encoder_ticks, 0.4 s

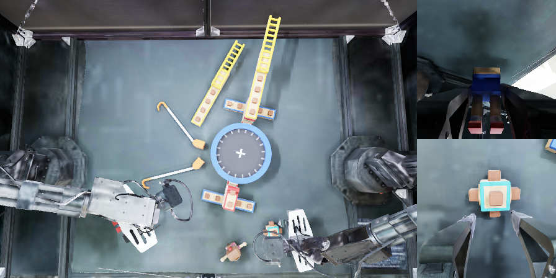R joints 40 -4 45 -15 36 45, -178 -213 33, -3 25 -97, 99 13 0, 40. L joints -11 4 16 -18 92 -40, -128 210 151, -22 42 -88, -87 -50 -2, 30. Camera 0 -7 853, 11 1 -99, 0 -100 -1
2505,2002,2565,1876,2458,2558,40,1918,2095,2225,1840,3093,1595,30

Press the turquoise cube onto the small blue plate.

2501,2025,2572,1865,2428,2567,41,1918,2095,2225,1840,3093,1595,0
